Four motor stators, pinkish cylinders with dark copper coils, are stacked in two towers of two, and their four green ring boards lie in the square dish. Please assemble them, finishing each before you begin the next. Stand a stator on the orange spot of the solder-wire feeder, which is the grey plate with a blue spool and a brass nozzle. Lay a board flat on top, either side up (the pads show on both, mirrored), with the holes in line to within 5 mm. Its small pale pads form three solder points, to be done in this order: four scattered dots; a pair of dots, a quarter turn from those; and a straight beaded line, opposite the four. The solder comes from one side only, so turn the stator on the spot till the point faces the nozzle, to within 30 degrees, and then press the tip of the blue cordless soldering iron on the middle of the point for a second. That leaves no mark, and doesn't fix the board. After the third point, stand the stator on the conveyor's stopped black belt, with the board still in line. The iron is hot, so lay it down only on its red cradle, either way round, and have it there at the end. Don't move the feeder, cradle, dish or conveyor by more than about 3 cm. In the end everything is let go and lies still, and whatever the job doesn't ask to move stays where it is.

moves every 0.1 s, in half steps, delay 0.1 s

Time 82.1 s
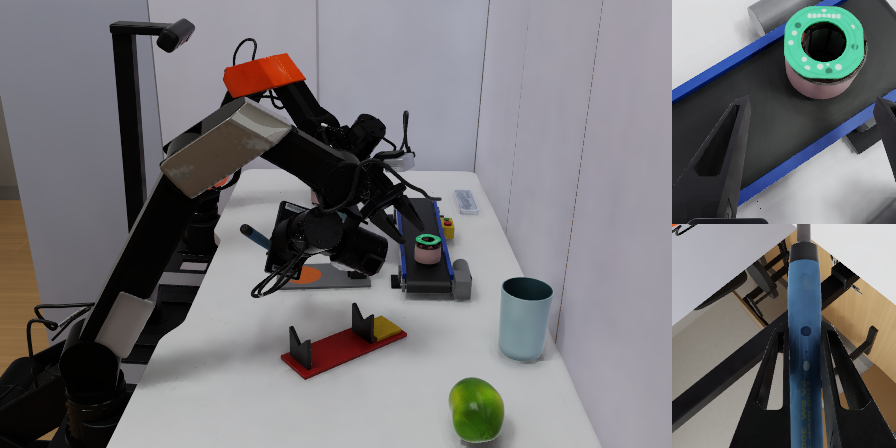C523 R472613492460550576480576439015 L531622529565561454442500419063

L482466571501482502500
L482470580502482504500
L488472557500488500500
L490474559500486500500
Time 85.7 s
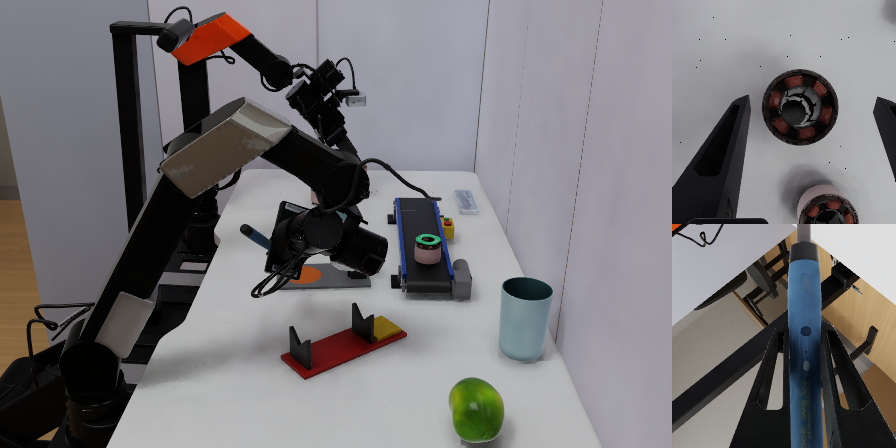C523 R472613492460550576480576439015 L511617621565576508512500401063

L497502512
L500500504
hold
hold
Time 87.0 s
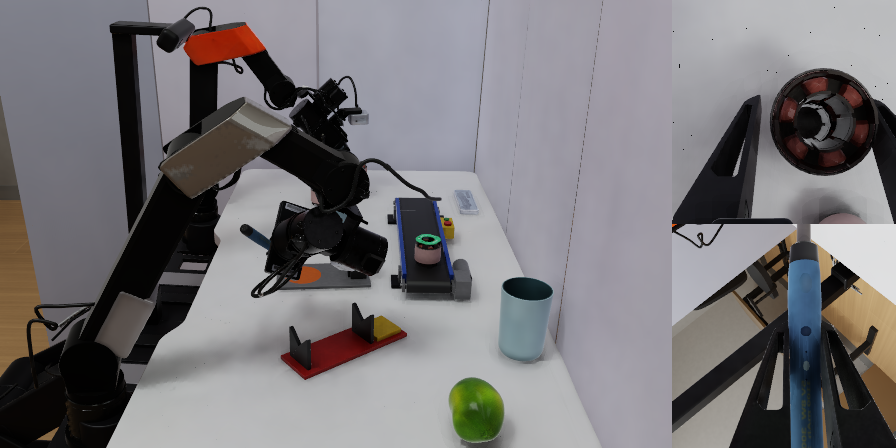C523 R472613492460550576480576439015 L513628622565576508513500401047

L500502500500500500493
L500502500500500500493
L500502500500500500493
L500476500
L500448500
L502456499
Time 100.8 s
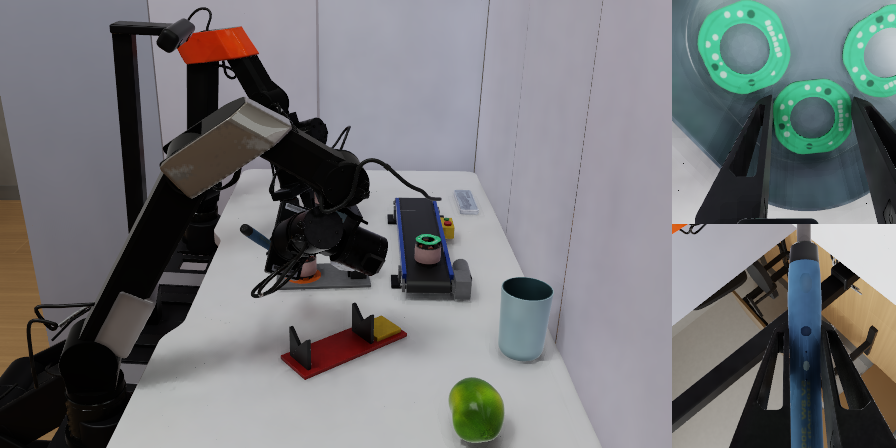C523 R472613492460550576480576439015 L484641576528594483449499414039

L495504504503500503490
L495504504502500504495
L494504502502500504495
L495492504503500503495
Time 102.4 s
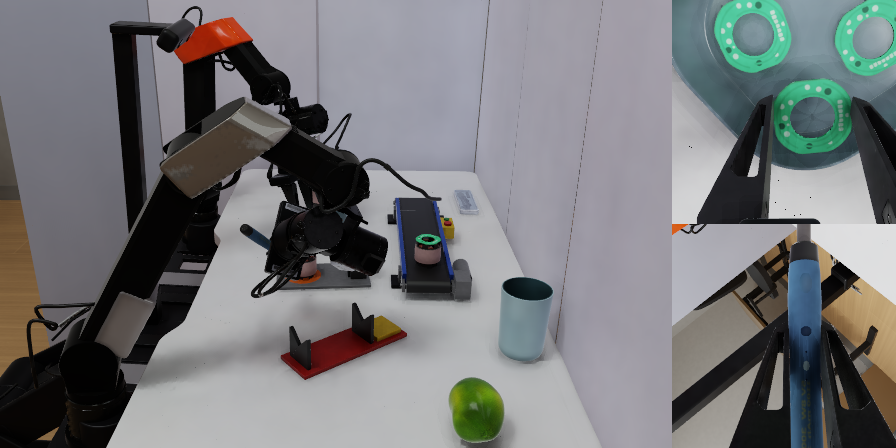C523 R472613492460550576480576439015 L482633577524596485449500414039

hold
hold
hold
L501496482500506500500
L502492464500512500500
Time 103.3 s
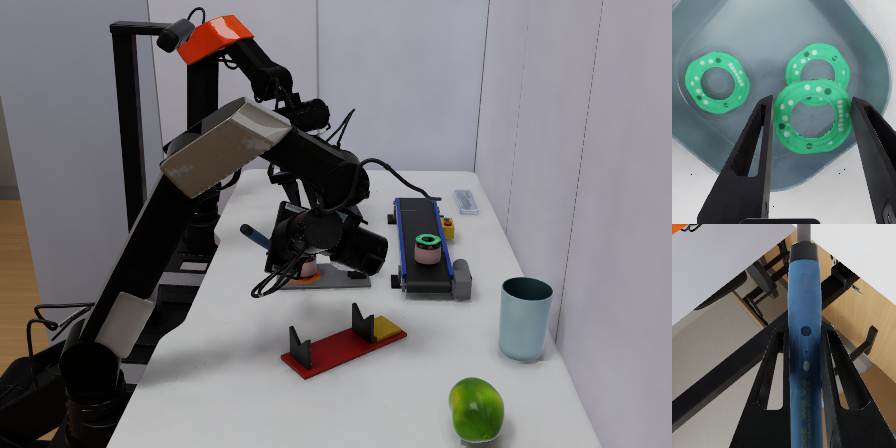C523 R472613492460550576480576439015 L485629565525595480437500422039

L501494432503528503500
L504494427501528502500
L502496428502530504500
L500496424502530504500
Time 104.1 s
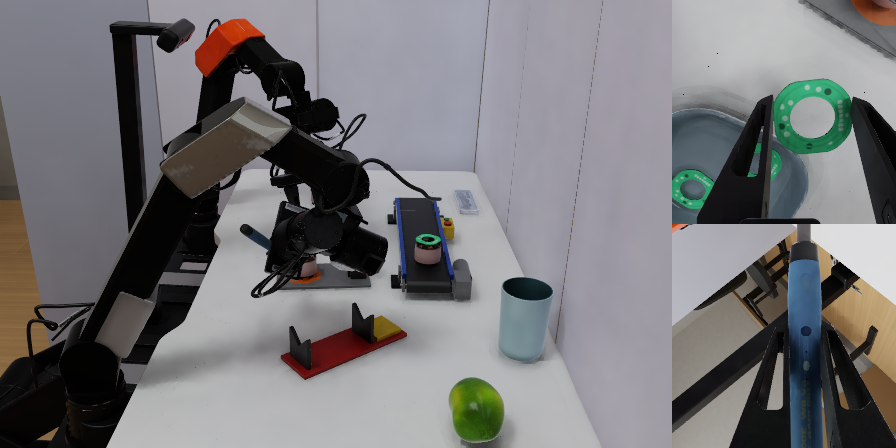C523 R472613492460550576480576439015 L487622539517595473413501450039

L499504431502526504500
L500508439503522503500
L499510446503520503500
L498510460502516504500
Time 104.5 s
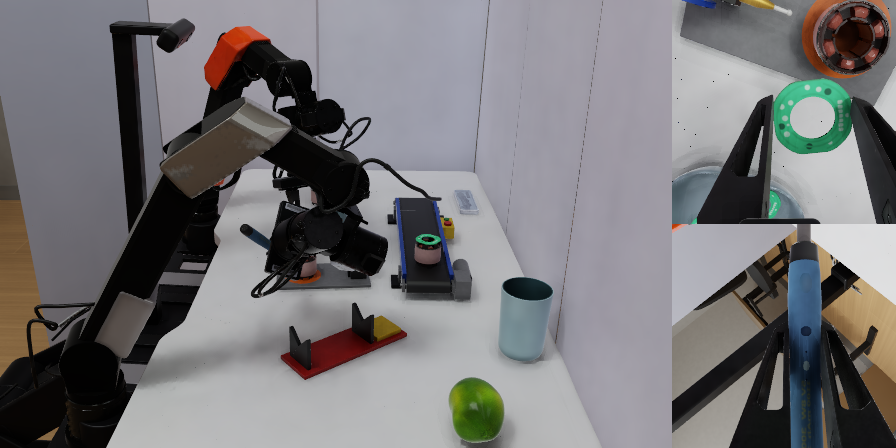C523 R472613492460550576480576439015 L487621528512595471407501463039

L495516467502512504500
L493516475503510501500
L492516475503510501500
L491514480501508502500
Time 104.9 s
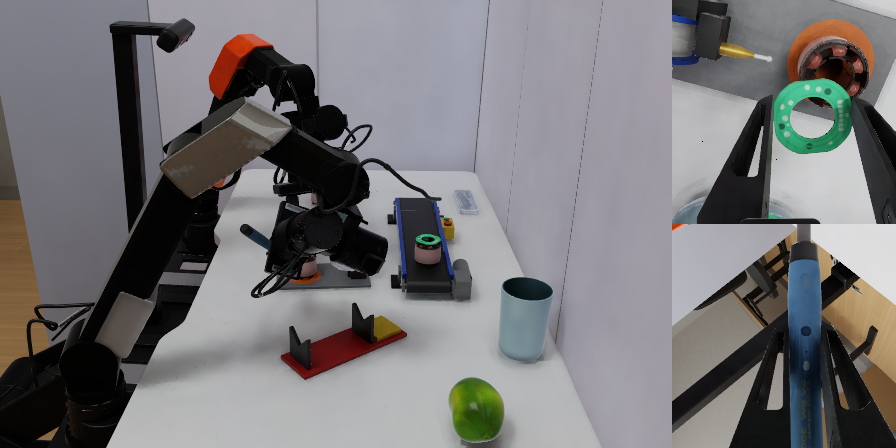C523 R472613492460550576480576439015 L487622523510595471405501469039

L496512484501506502500
L493514490
L492516491
L489518494
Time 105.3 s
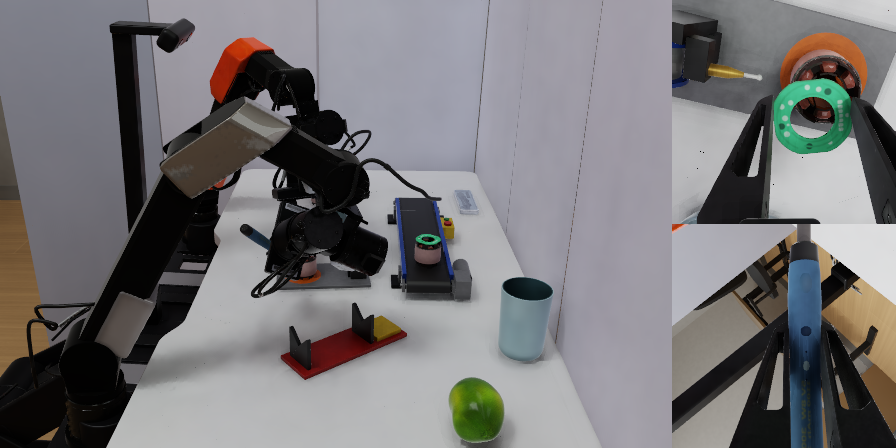C523 R472613492460550576480576439015 L486623521510595470404501471039

L492514497
L495508498
L497504499
L497504499
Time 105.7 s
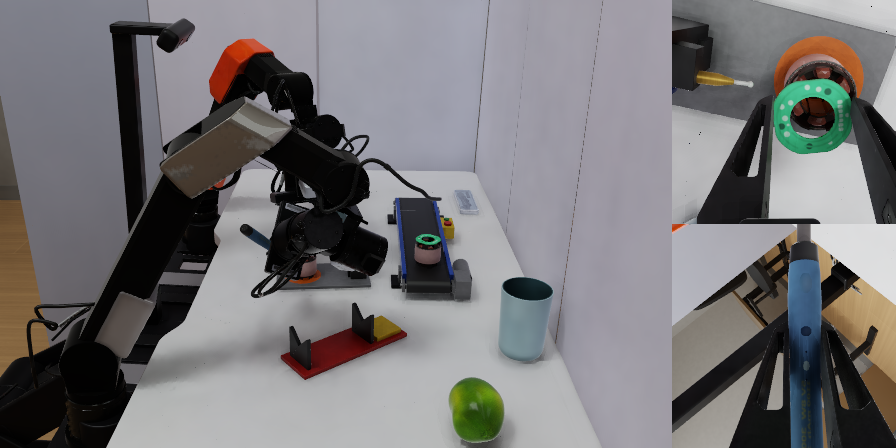C523 R472613492460550576480576439015 L486624520509595471404500472039

L497504499
L497504499
L497502499
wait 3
L497506497
L493510494
L492510497
L495510498
L497510499
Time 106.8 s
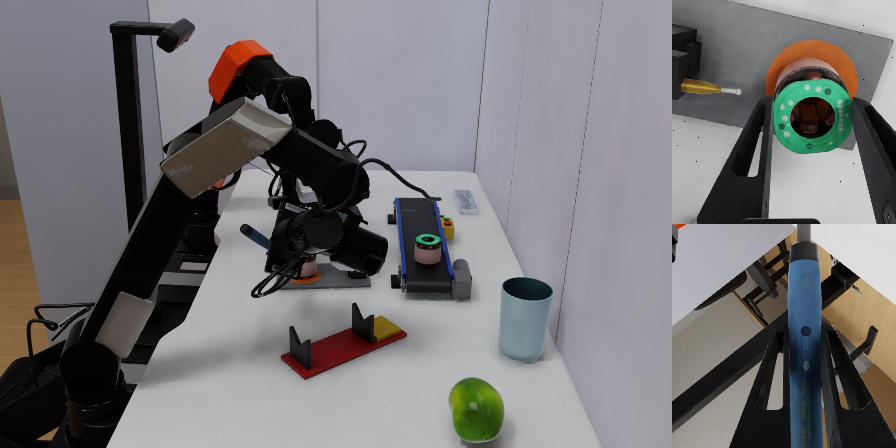C523 R472613492460550576480576439015 L484627520508595471404500472039

L500508500
L500506500
L502502499500500500532
L500500500500500500532
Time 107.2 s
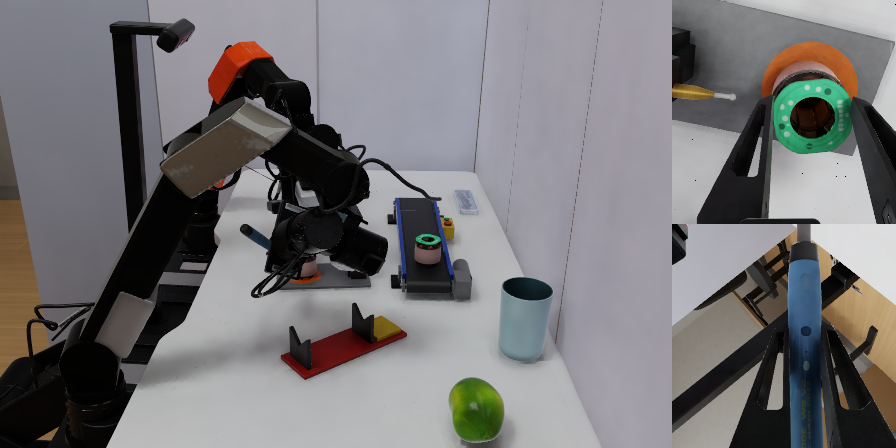C523 R472613492460550576480576439015 L484628519508595471404500472049

L501500502500500500521
hold
hold
hold
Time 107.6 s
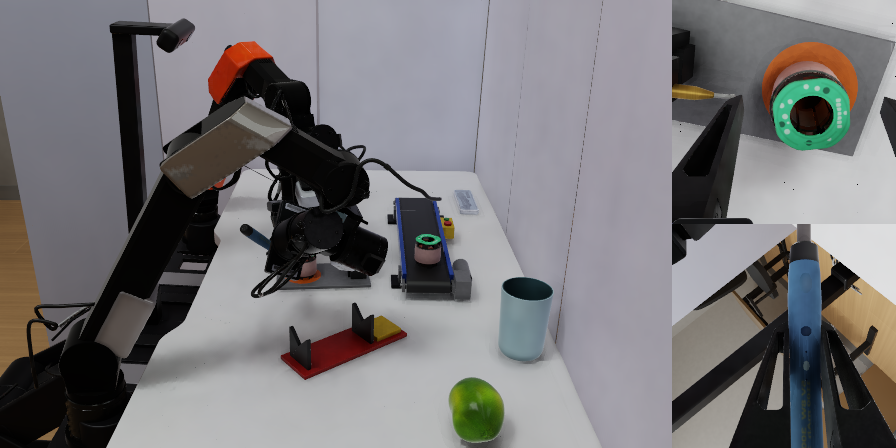C523 R472613492460550576480576439015 L484628519508595471404500472070

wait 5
L500502500495500498500
L499506503488502497500
L498508505480504493500
L501508508473506492500
L502506510466504491500
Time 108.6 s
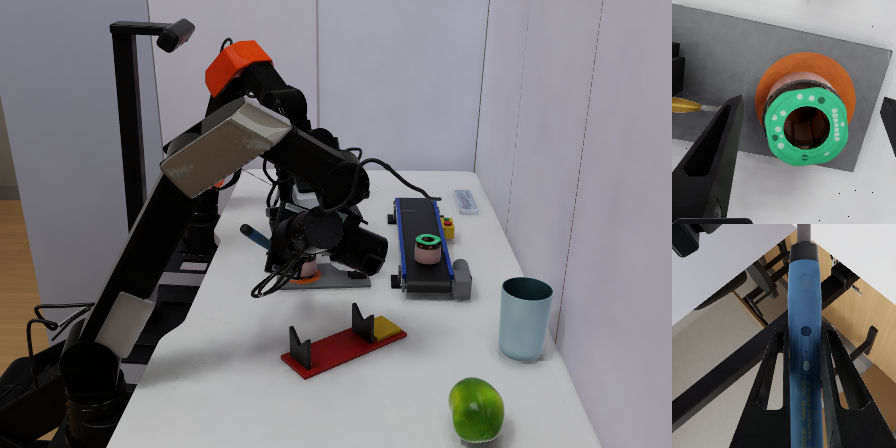C523 R472613492460550576480576439015 L483631519509591459403499476070

L502506510463504490500
L502508510463504490500
L504510509463504490500
R510502519 L504514509463504490500
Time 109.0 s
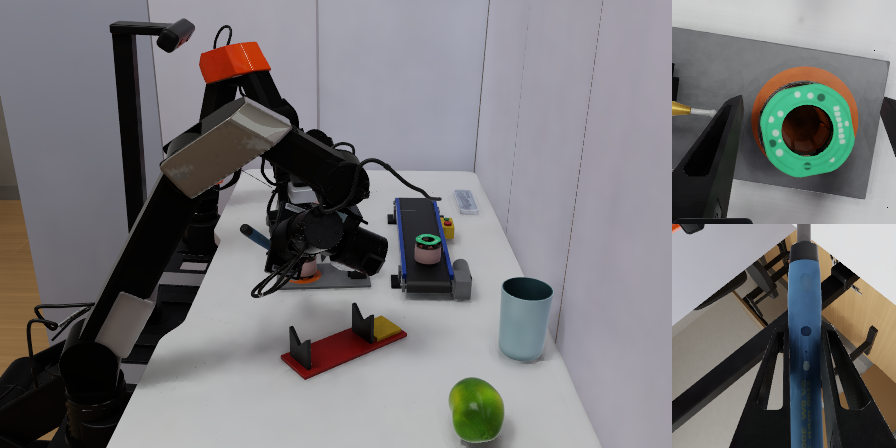C523 R472613492460550576480576439015 L483633518512576436402499480070

R520502537 L504516509466504491500
R525502554 L504518509473504494500
R524504555 L503514507481502497500
R521504550 L502514506488502497500
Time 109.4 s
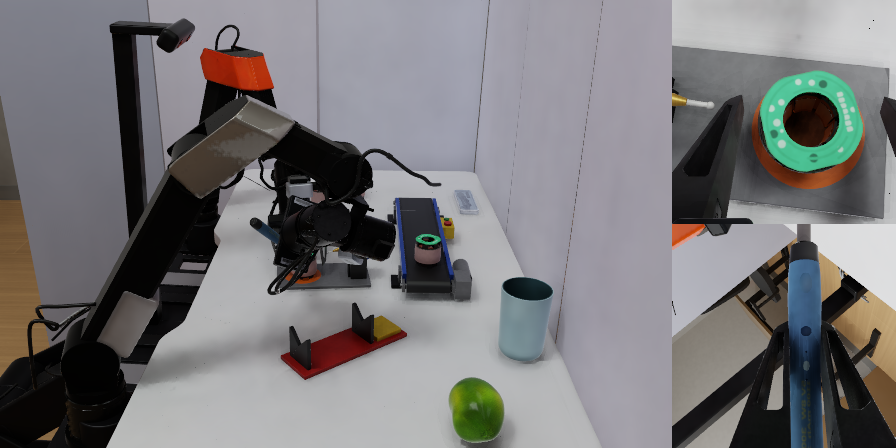C523 R476613499460551576479576438015 L483634519513562423401500484070

R516502539 L502512504490500498500
R511506532 L502510504496500500487
R507508525 L502508504500500500487
R503508523 L503504503500500500493
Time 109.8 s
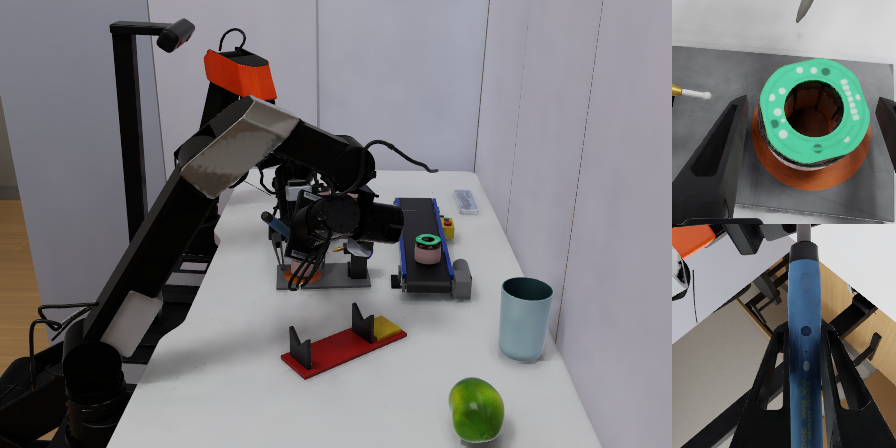C523 R479614506460551576480576439015 L483636519513558419401501485062

R502508519
R501506517
R503506516
R501508517
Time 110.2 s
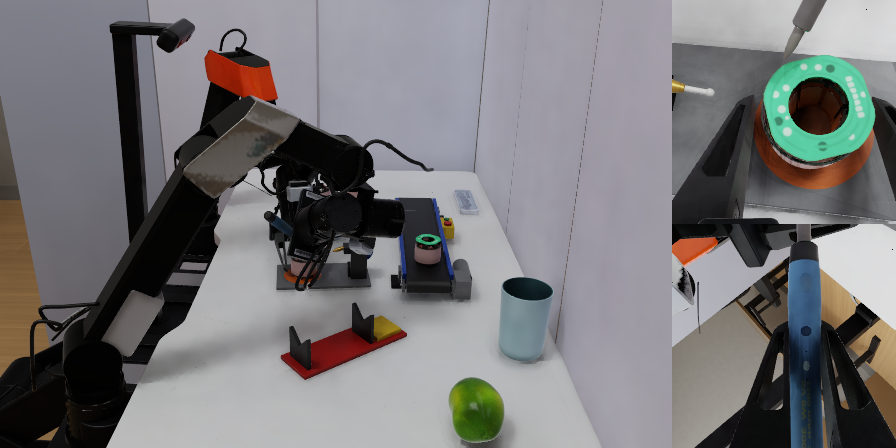C523 R479615509461551576480576439015 L484636519513558419401500484058

R501508513
R499504509 L500500500500500500478
R499502503 L500500500500500500478
L500500500500500500487
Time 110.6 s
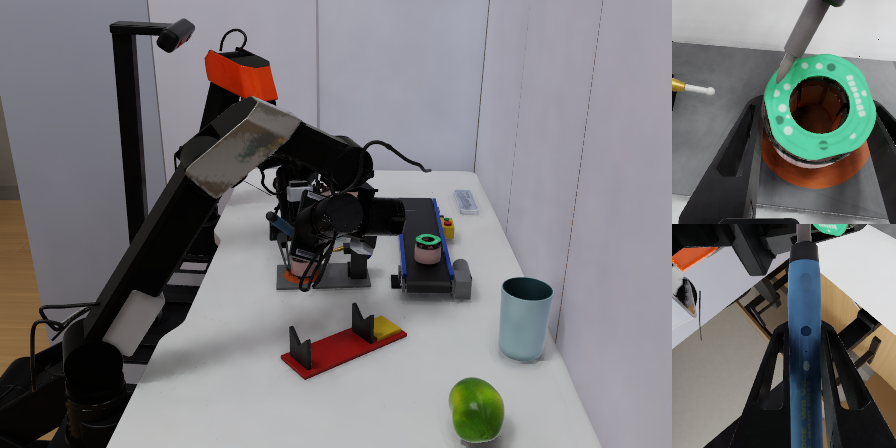C523 R480616511461551576481577439015 L484636519513557419401500484046

L498500501500500500492
L498500501500500500492
L498500501500500500492
hold
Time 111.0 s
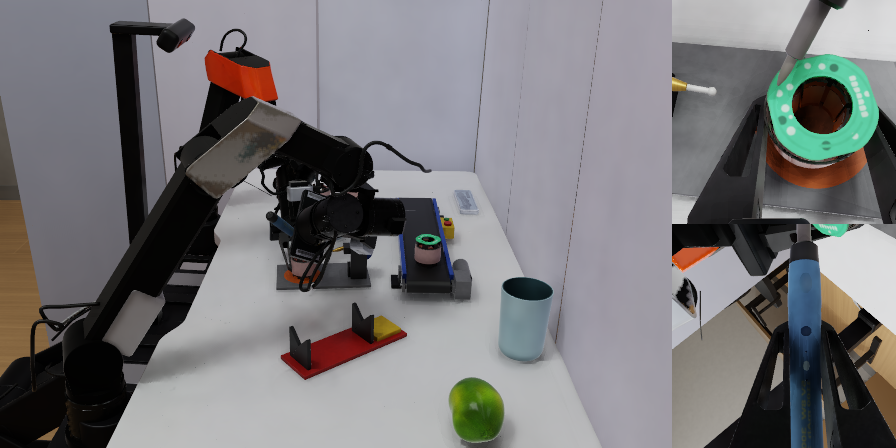C523 R480616511460551577480577439015 L484636519513557419401501484044

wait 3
R497504503
R494510507
R493510505
R496508502
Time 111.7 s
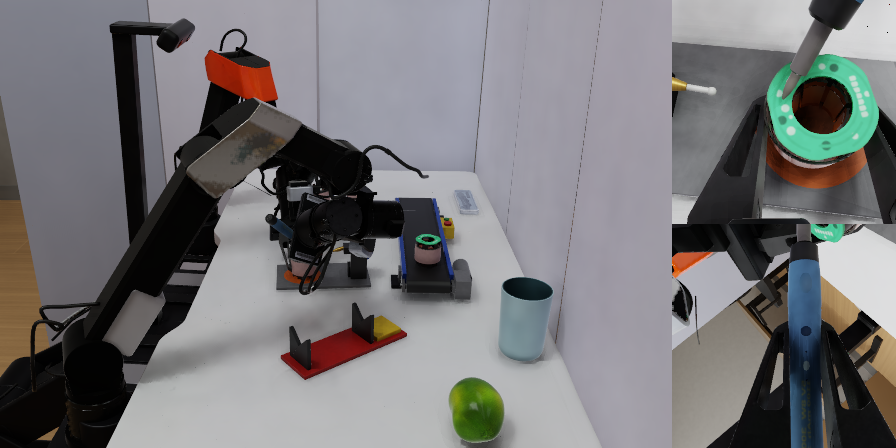C523 R479618512460551576480576439015 L484636519513557419401501484044

R498506501
R500508500
R500508500
R500508500
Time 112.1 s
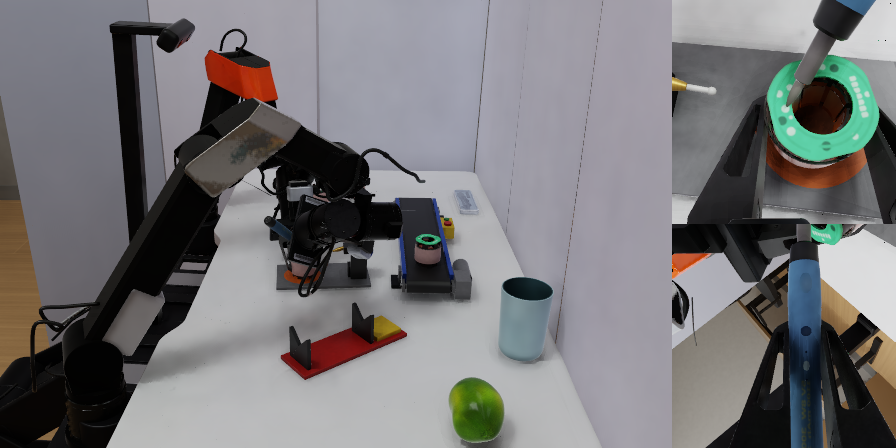C523 R479618512460550577480577440015 L484636519513557419401501484044

R500506500
R499506498
R499506498
R499506498
R499504498
R499504498
R499504498
R500504500
R500504500
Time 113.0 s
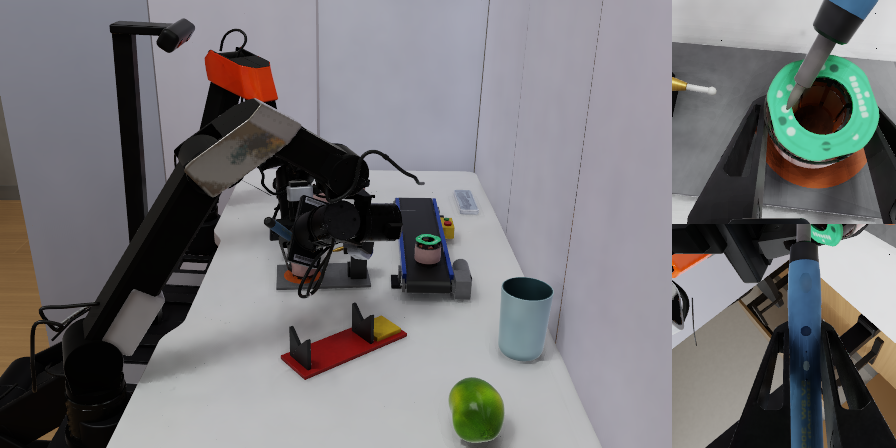C523 R479619512460550577480577440015 L484636519513557419401501484044

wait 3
R504500500499500498490
R507496501500500496490
R510490502502502495490
R512486503503502492490
R512478502504500490490
R510470502508500488490
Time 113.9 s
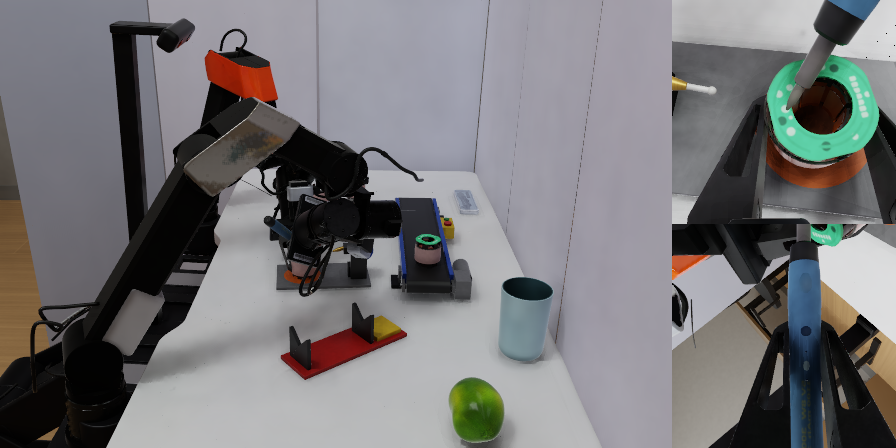C523 R479618512461552576482577438015 L484636519513557419401501484044

R500466485507502491490 L500496500
R491464469506502493490 L500492500
R481466450507502495490 L500488500
R478472442507502497490 L501484497
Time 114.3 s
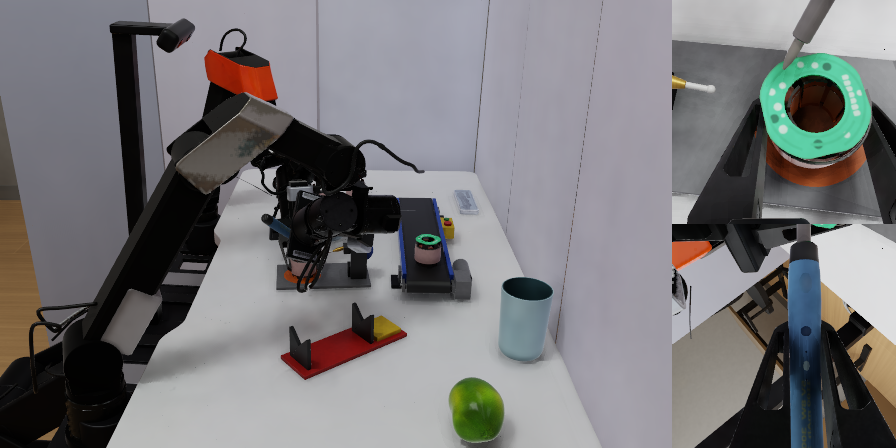C523 R478615507463553576485578439015 L483636520513558420401500484044

R486480462 L503478497
R497482488 L503472497
R501484502505500496490 L505468496497492497490
R502484504505500496490 L508466494496484495490
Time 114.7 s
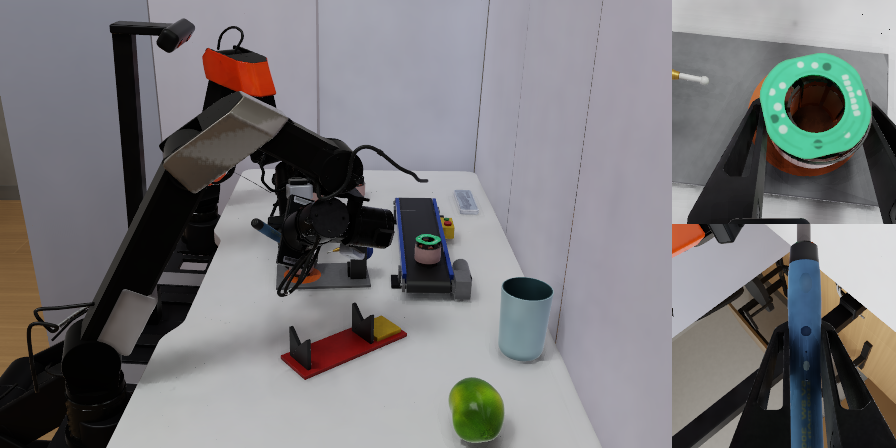C523 R476615501463553576483577438015 L483635521514560421402498482044

R502484504507500495490 L505472491496472495490
R502482504507500495490 L501478491496464495490
R502486504505500496490 L496480491494464496490
R501492502 L495482489494466496490
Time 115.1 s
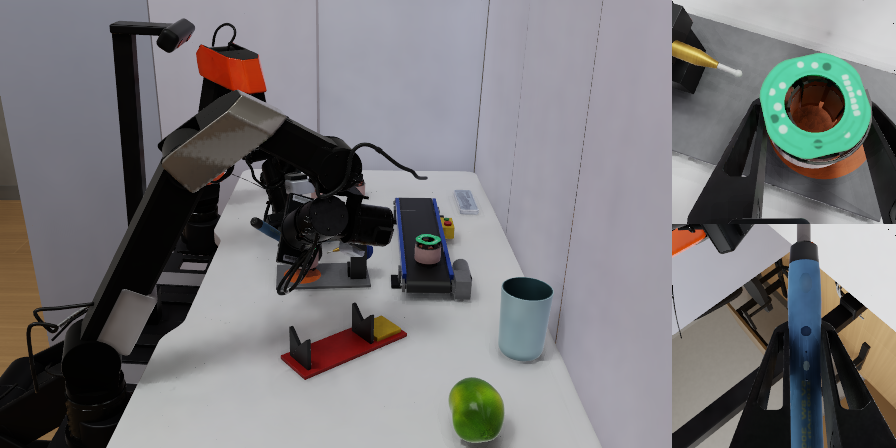C523 R476614502464553577485578439015 L485633521531561427408500461044

R501496502 L496484491494464496490
L497482488494464496490
L495484487497464497490
L495484487497464497490
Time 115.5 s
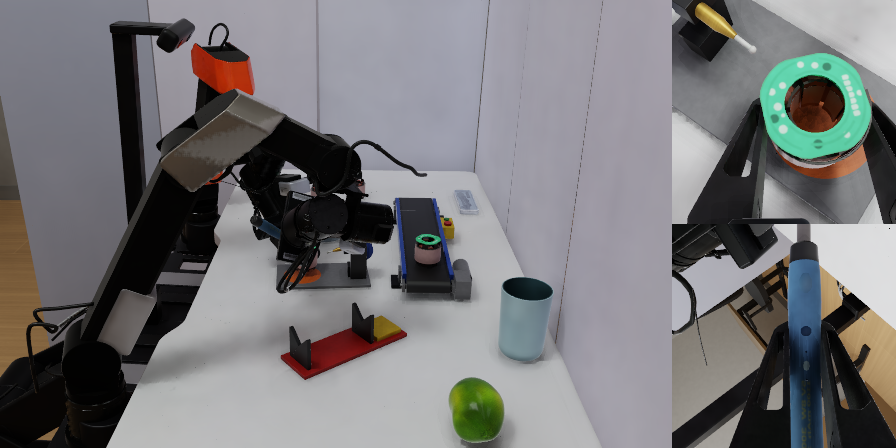C523 R476613502464552577485579440015 L486633522553560441425501434044

L494486485495464498490
L496490486495464498490
L496490486497464497490
L496492486497462497490
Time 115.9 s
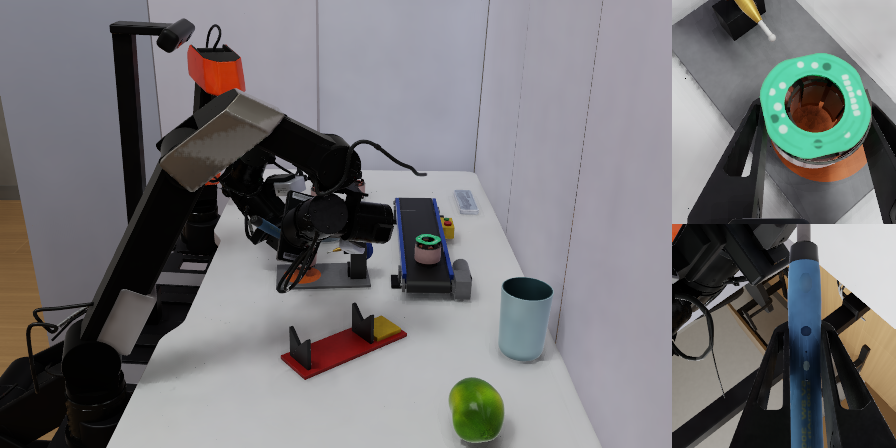C523 R476613502464552577485579440015 L486633522568560458447501416044

L496492486497462497490
L498494486497464499490
L498494486497464499490
L499494487499462498490
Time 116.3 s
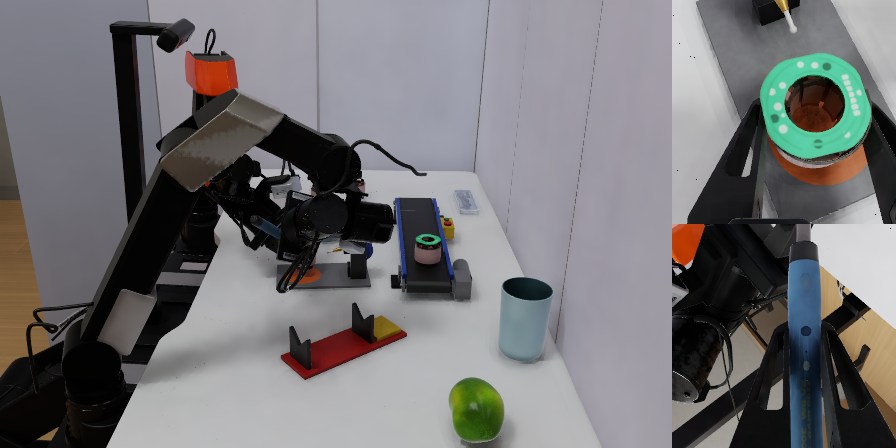C523 R476613502464552577485579440015 L486632523578559478473501404044

L499498487499470498490
L498500486499480498490
L500508489499490498490
L501514491
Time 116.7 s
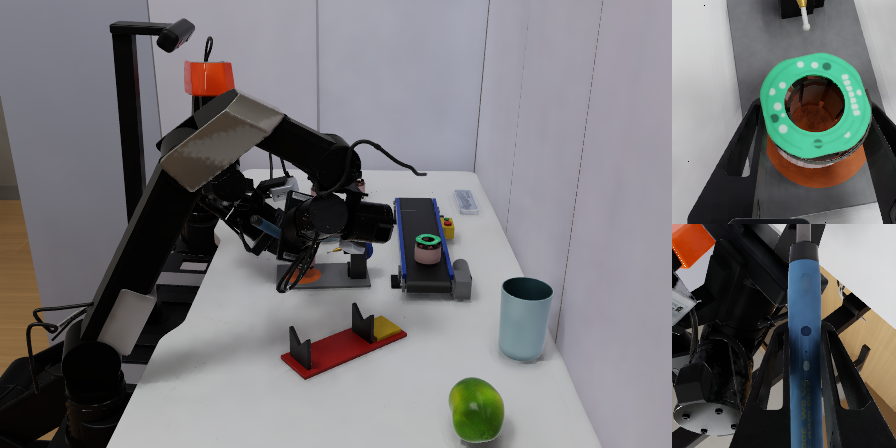C523 R476613502464552577485579440015 L486633522580559491488502401044

R507506510499500507490 L501512493
R510510519498500510490 L500506496
R512514523497500512490 L500500496
R510512518498500510490 L502498495
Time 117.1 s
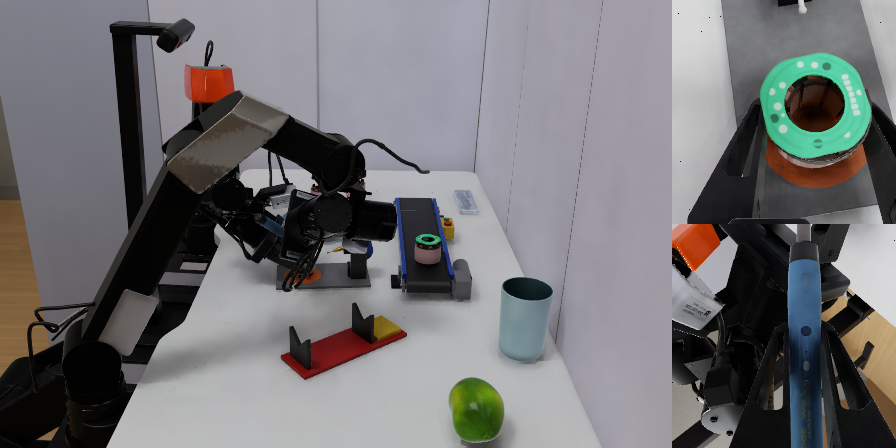C523 R478614505462551577482578439015 L485636522580559492488503401044

R507508512499500507490 L502496495
R505508511 L502496495
R505510511 L502498495
R505510513 L502498495
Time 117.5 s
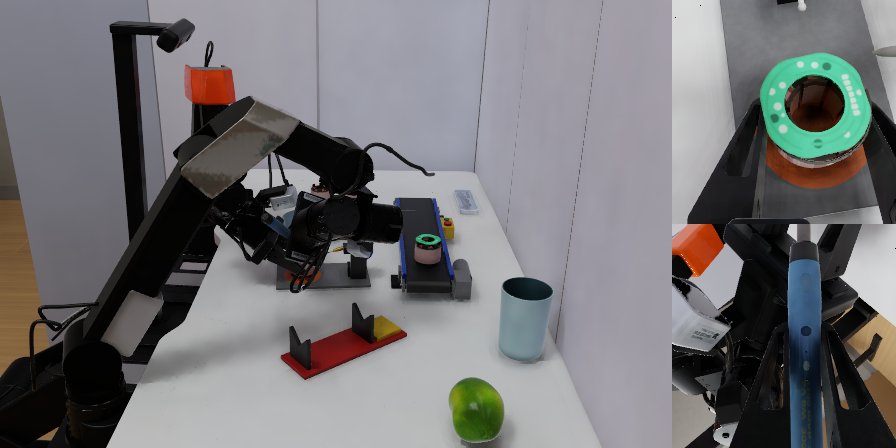C523 R479615507460551577480577439015 L486636522580559492488502401044

R505510513 L502500495
R504508509 L502498495
R502504504 L500498496
L500496496
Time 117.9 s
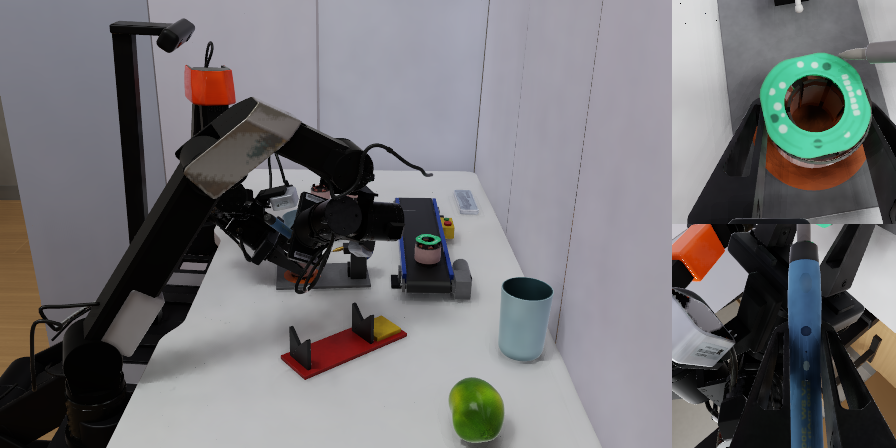C523 R479616509460551577480577439015 L486636521580559491488501401044

L500496496
L502496495
L501496497
L501496497
L501496497
hold
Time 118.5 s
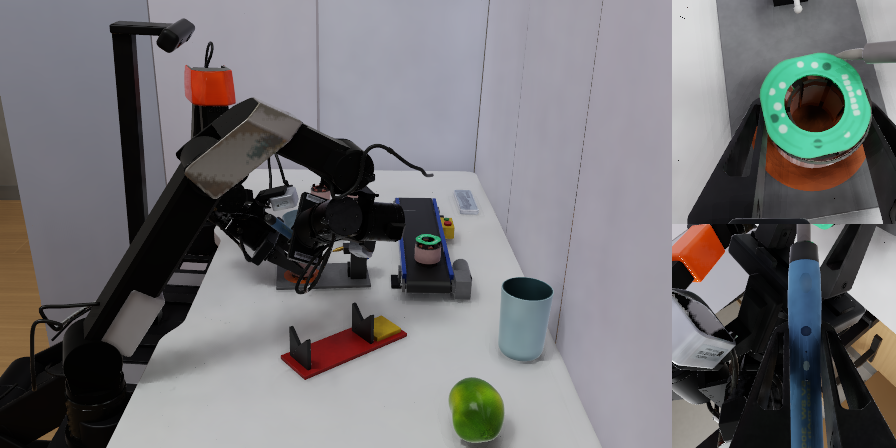C523 R479616509460551577480577439015 L486636521581558491488501401044

hold
R501504506
R500508511
R499510513
R497508508
R497510503
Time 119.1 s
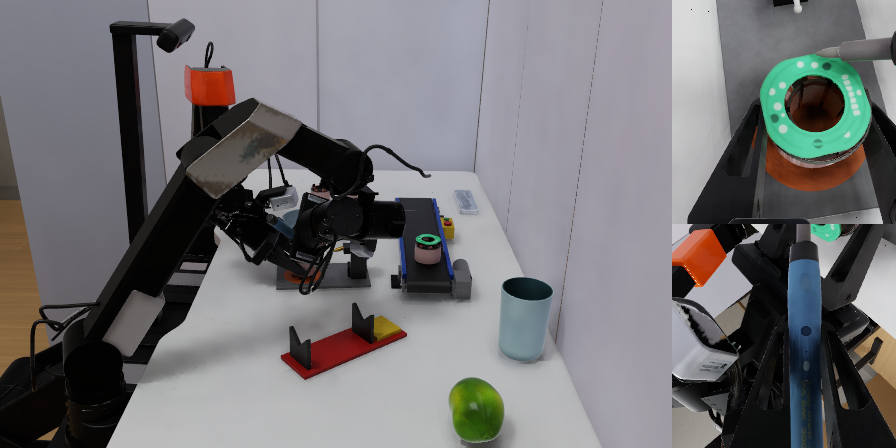C523 R480617511461551577480577439015 L486636521581558491489501401044

R498510501
R497512499
R497510499
R497508499
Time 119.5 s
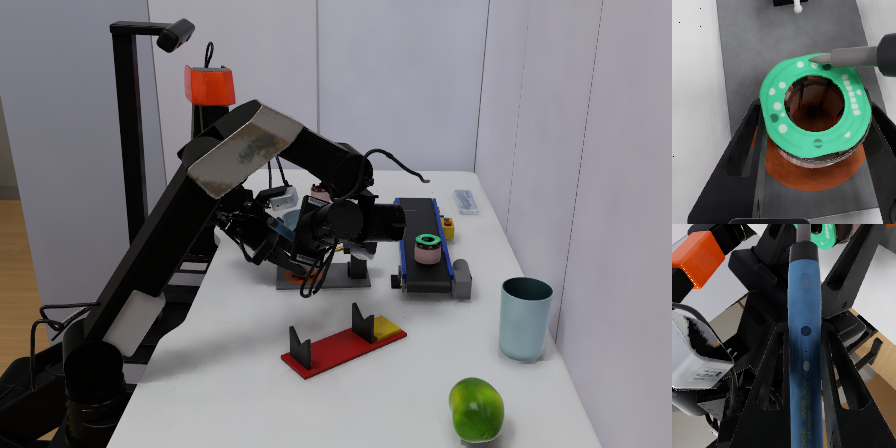C523 R480619511461550577480577440015 L486636521581558491489501401044

R497508499
R497506499
R497506499
R497506499
R497506499
R497506499
R497504499
R497504499
R497504499
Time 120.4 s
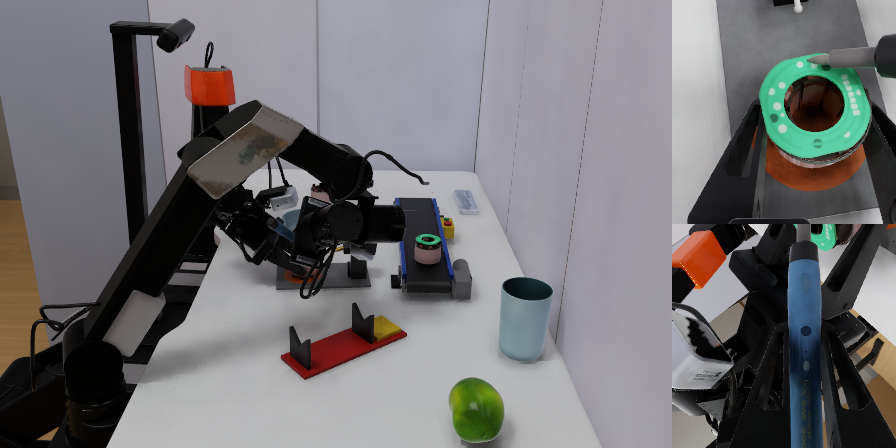C523 R480619511461550577480578440015 L486636521581558491489500401044

R497504499
R497504499
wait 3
R503500501499500498490
R507496501500500496490
R510490502501500493490
R512486503503500492490
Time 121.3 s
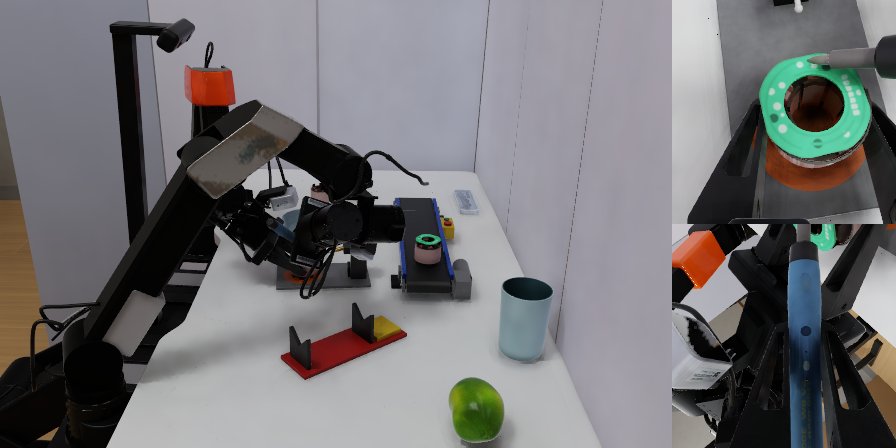C523 R480619511461550577481577440015 L486636521581558491489500401044

R510478502504502490490
R510470502506502489490
R510472502506502489490 L500500500500500500527
R507476501506502493490 L500500500500500500527
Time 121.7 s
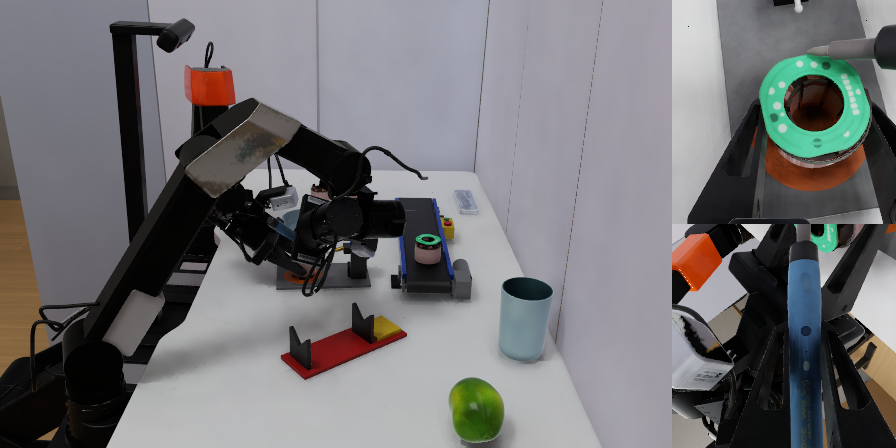C523 R481618511462552577483577439015 L486636521581558491489500401051

R507480501506500493490 L500502500500500500519
R507480501507500495490
R508480503507502495490
R508482503507502495490
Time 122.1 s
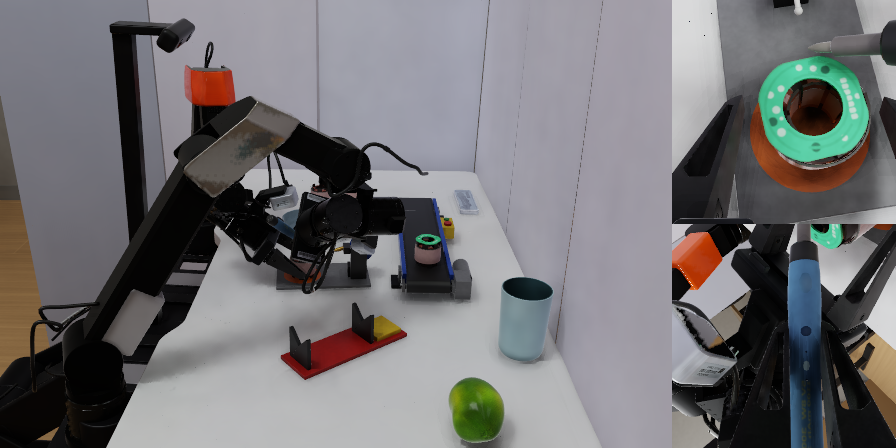C523 R481617511462552577483578439015 L486636521581558491489500401069

R505486502505502496490
R503490501 L499500498500508500500
R500494500 L499500498500516500500
L498500501499526503500
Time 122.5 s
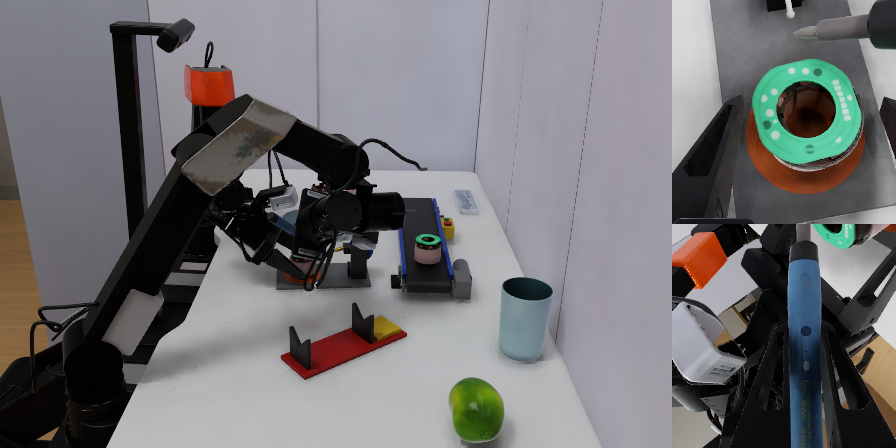C523 R481616512464551578485579441015 L486636520581558488485500401069

L499498503498532501500
L503494507497534499500
L503496507498534501500
L503496507498534501500
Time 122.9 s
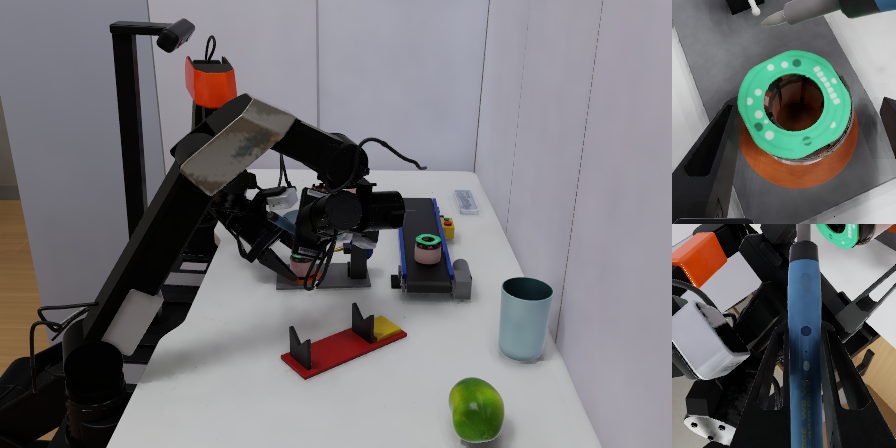C523 R481615512464551578485579441015 L484636519575558469461501408069

L505494507498534501500
L505496507498534501500
L506496508497534499500
L506498508497534499500
